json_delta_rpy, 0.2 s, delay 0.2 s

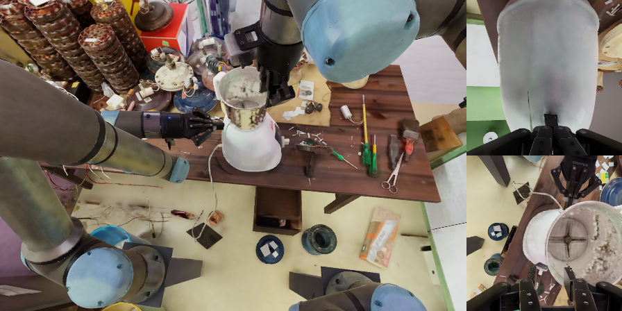R 397 -26 377, 11 7 -99, 91 40 13, 35. L 427 101 196, 23 -94 -25, 97 24 0, 0. Camera 66 -9 756, 43 10 -90, 11 -99 -6

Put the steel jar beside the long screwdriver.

{"right": {"position": {"x": 0.0, "y": -2.1, "z": -0.3}, "grip": 0.39}}
